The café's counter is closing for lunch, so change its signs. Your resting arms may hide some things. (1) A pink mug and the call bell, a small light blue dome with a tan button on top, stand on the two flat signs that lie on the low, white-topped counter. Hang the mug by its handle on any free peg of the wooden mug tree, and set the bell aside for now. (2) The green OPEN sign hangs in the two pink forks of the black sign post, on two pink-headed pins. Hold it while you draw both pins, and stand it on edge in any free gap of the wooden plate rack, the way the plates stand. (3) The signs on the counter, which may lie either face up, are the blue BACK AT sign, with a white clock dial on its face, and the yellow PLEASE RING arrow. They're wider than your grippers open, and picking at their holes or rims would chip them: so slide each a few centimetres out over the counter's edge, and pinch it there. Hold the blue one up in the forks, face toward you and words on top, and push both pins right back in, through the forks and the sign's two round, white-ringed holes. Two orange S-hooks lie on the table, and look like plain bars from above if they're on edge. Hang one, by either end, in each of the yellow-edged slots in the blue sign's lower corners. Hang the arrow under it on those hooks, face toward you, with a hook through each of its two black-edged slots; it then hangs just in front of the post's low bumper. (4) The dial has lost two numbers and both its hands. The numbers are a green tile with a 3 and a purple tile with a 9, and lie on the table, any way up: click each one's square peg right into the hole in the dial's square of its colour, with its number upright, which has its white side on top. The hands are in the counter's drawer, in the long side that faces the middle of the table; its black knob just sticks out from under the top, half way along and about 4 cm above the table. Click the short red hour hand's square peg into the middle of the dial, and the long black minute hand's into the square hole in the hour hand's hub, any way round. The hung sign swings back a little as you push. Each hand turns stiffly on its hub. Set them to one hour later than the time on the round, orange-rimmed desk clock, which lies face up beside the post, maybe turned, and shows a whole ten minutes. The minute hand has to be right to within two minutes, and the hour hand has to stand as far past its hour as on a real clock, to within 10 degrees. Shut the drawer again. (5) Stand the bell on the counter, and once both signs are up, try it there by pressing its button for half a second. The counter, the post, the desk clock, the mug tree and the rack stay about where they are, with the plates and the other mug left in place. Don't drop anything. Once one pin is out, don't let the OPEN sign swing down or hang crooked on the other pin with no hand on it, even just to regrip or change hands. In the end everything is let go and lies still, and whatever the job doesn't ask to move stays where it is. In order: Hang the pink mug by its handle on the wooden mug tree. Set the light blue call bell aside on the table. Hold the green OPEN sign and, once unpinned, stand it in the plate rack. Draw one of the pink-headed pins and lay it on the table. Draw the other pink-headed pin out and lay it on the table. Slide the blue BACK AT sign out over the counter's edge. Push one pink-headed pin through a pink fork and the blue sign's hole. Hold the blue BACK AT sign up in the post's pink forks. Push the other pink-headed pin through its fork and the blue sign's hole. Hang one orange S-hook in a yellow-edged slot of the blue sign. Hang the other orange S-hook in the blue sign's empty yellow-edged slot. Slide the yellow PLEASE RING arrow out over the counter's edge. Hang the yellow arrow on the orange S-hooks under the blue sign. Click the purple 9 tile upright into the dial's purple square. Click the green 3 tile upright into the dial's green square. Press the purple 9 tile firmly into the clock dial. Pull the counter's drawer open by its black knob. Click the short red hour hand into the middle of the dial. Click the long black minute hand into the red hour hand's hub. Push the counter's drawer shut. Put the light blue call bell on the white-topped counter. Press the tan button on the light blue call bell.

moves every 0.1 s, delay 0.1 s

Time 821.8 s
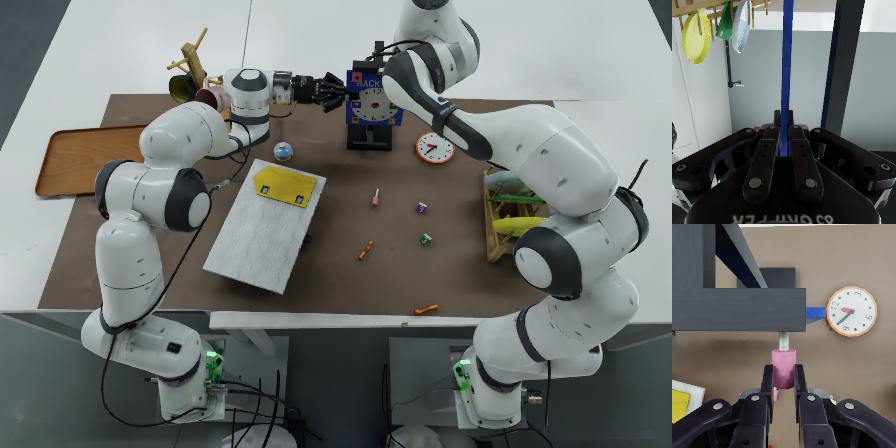C563 R540699443500595531600501494017e596652318 L516717456600508495505503600008e412673352

R500500513
R500500514
R500500515
R500500516
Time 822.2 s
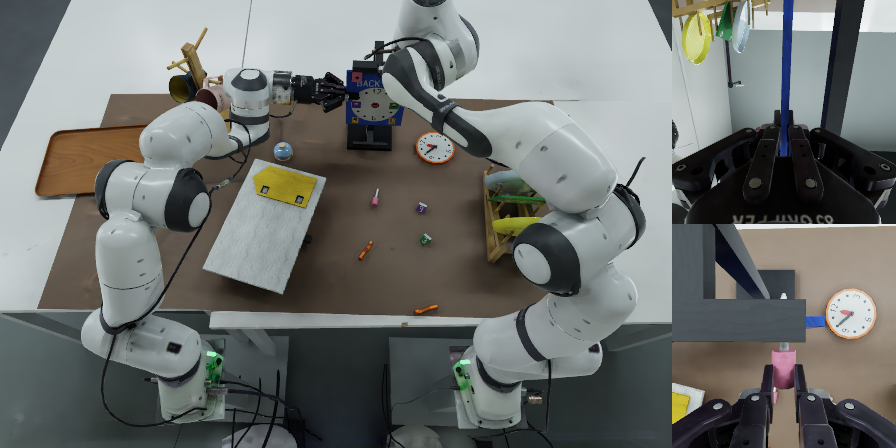C563 R540699445500595531600501494017e596652319 L516717456600508495505502600008e412673352

R500501513
R500501511
R500501508
R500501508
